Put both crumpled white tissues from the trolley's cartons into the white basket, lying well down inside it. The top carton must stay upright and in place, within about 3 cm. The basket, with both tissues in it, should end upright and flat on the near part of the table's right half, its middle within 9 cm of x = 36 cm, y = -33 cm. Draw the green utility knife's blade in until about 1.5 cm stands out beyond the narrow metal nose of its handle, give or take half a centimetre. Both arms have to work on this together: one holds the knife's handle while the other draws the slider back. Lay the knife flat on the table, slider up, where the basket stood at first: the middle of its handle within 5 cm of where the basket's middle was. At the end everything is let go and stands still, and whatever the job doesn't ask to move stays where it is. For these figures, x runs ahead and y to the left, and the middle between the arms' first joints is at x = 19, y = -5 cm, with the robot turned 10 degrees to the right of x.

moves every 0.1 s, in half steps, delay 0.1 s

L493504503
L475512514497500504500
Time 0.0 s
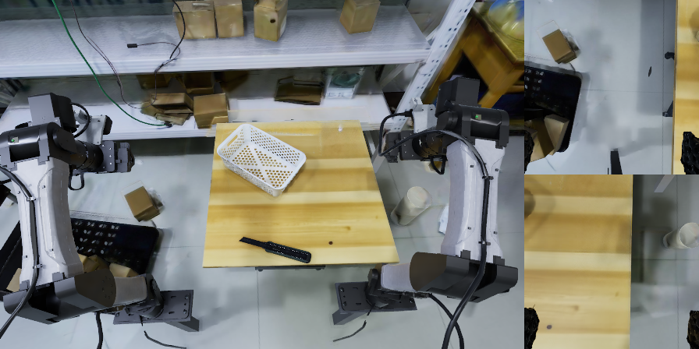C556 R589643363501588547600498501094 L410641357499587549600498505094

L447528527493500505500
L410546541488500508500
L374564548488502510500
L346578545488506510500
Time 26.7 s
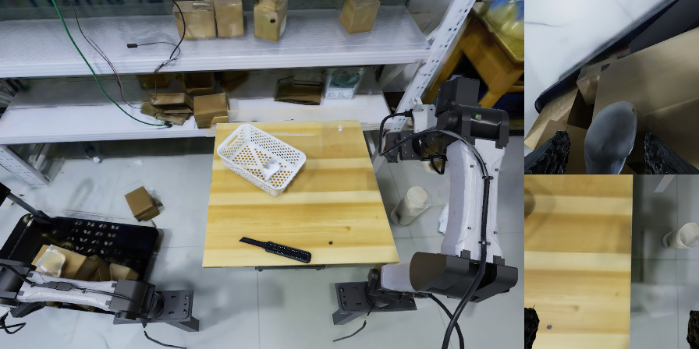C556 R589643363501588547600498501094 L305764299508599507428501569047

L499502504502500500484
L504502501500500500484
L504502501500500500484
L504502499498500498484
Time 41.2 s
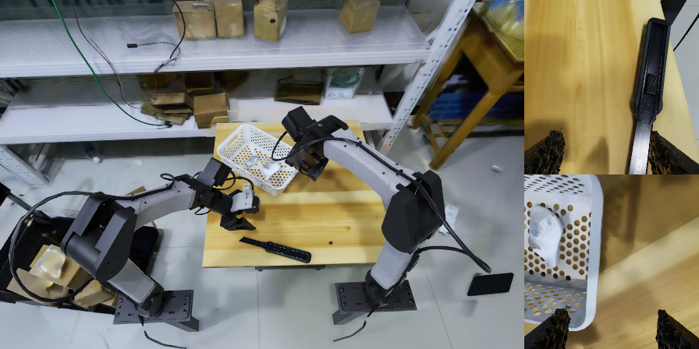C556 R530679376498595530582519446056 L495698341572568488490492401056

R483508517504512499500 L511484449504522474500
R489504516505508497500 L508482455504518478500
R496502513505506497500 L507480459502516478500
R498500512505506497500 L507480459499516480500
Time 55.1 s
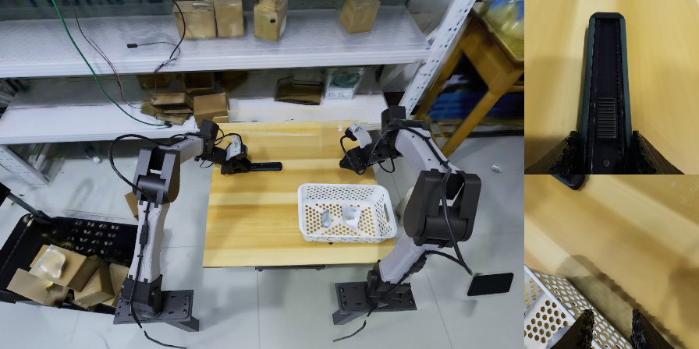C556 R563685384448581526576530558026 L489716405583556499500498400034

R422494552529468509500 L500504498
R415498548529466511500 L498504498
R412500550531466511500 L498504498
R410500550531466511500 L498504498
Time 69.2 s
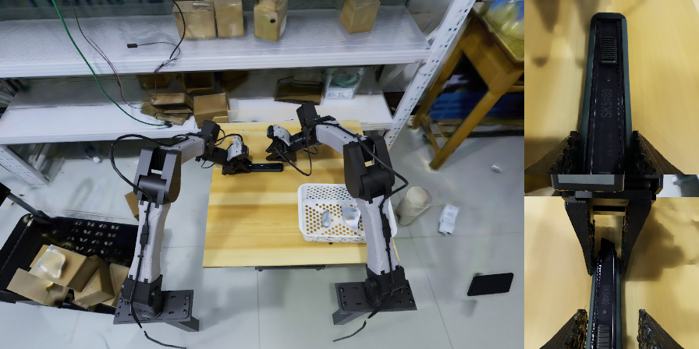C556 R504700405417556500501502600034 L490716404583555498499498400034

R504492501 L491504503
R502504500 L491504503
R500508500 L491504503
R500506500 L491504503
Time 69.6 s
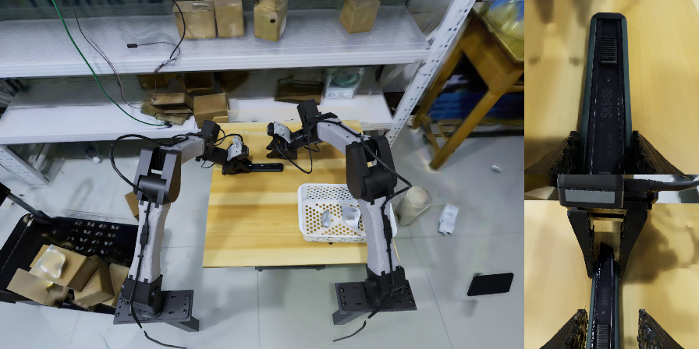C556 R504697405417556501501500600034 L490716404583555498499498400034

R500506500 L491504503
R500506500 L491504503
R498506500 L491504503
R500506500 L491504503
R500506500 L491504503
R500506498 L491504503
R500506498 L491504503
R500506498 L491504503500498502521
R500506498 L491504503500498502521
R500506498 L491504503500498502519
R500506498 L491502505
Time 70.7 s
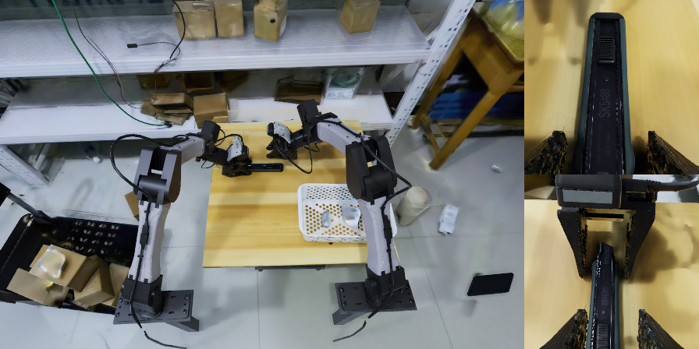C556 R504697405418557501501500600034 L490716404583555498499498400053

R500506498 L491502505
R500506498 L491502505
R500506498 L491502505
R500506498 L491502505
R498504498 L489480504
R500504498 L485456506
R500506498 L461430505
R500504498 L436402505
R500504498 L431388502
R500504498 L426376506
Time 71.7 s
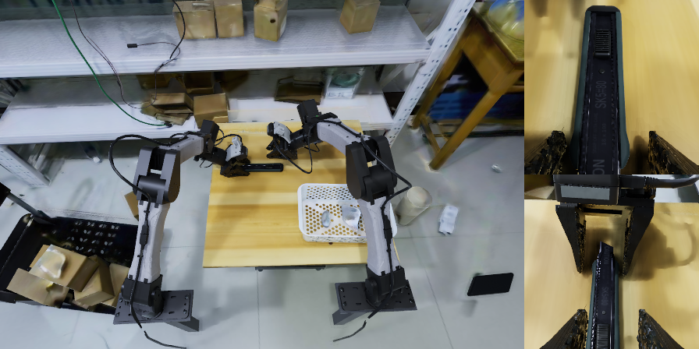C556 R504697405418557501501500600034 L487716403581558496498496400054

R500504498 L450378508505498493500
R500504498 L476380510512500490500
R500504498 L498380512516502487500
R500504498 L504380515519502485500
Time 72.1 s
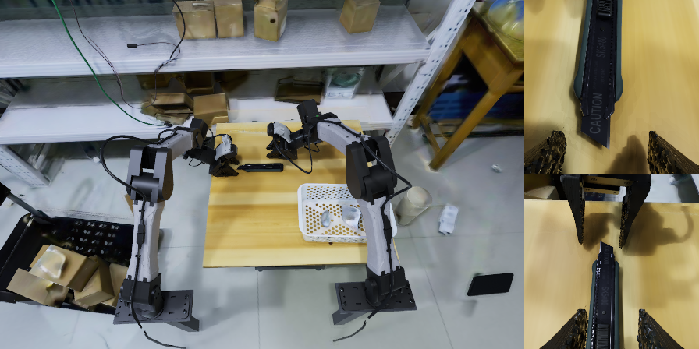C556 R505697405418557501501500600034 L478716402578562495501490401054

R500504498 L505380517519500483500
L505380519519500483500
L509384520519502483500
L509396520519502483500
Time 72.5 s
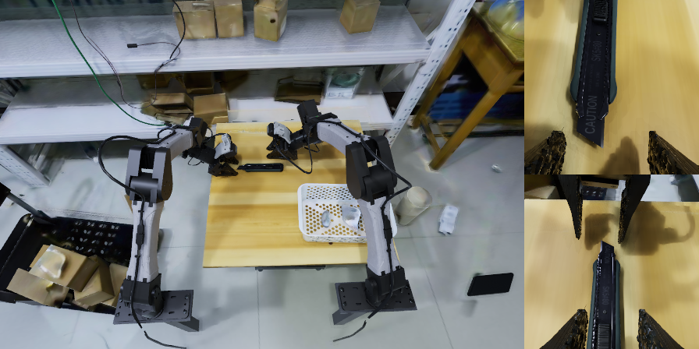C556 R505697405418557501501500600034 L478712402578562495501490400054

L508422514515502484500
L506454503508500487500
L504484501501500492500
L502504498
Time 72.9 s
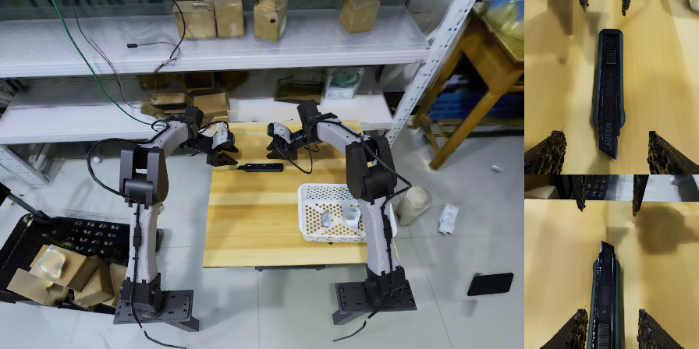C556 R505697405418557501501500600034 L478700405582558499500498400054

L502510498
L500512500
L500512500
L500512500
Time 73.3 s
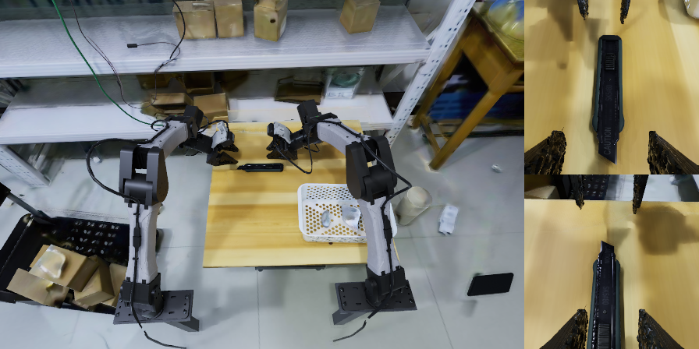C556 R505697405418557501501500600034 L479699404582557499500498400054

L500512500
L500512500
L500510500
L500508502
L500506502
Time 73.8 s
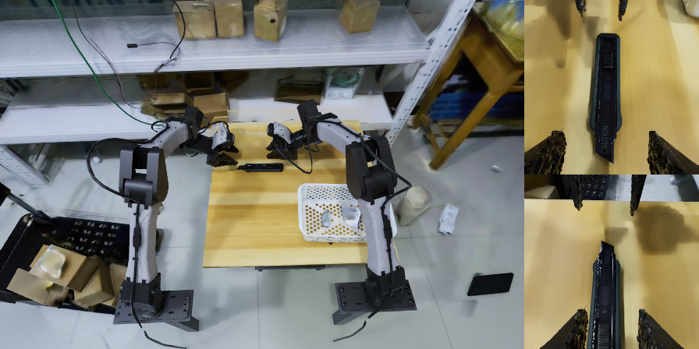C556 R505697405418557501501500600034 L479700404582557498500497400054

L500506502
L500506502
L500506502
L500506500
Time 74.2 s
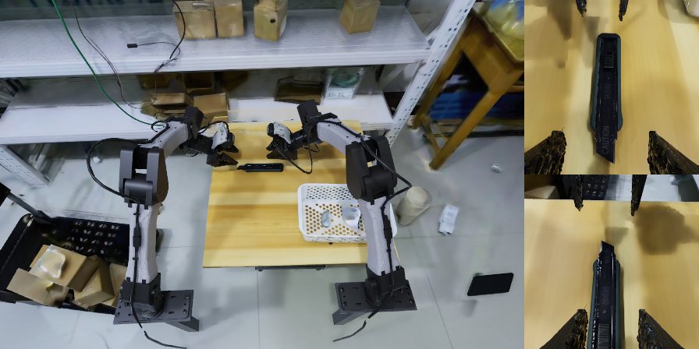C556 R505697405418557501501500600034 L479700404582557499500498400054

L500506500
L500506500
L500506500
L500506500
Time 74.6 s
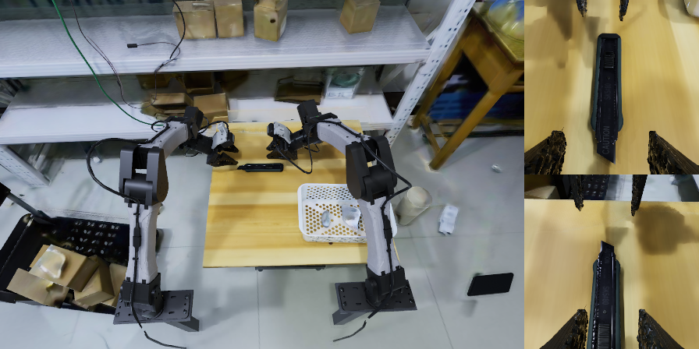C556 R505697405418557501501500600034 L479700404582557499500498400054

L500506500
L500506500
L500506500
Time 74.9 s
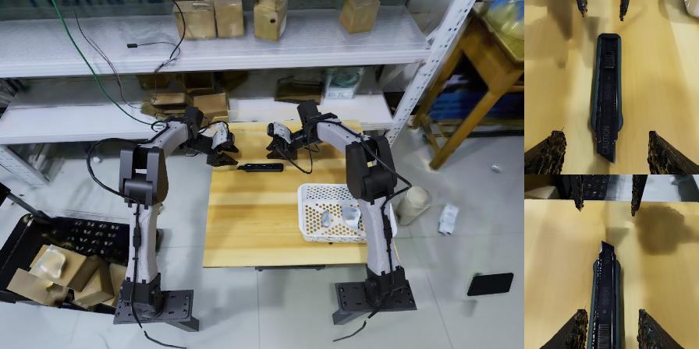C556 R505697405418557501501500600034 L479700404582557499500498400054

done
